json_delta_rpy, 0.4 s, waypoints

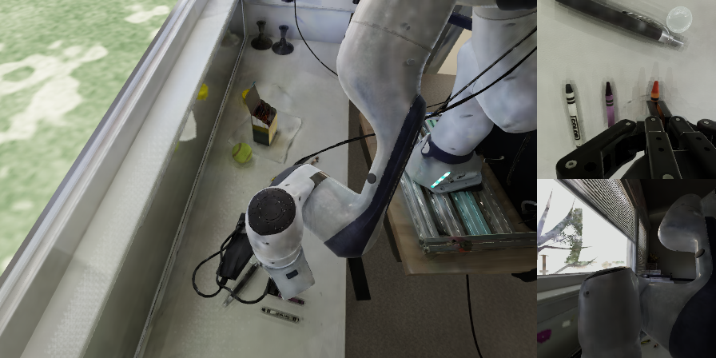R 477 299 26, -8 4 -100, -37 -93 -1, 6. Camera 517 452 721, -3 -52 -85, -100 6 0

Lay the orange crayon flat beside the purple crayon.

{"arm": {"position": {"x": -2.9, "y": 1.2, "z": -6.1}, "rotation": {"roll": -0.4, "pitch": 0.6, "yaw": 2.3}, "grip": 0.00}}
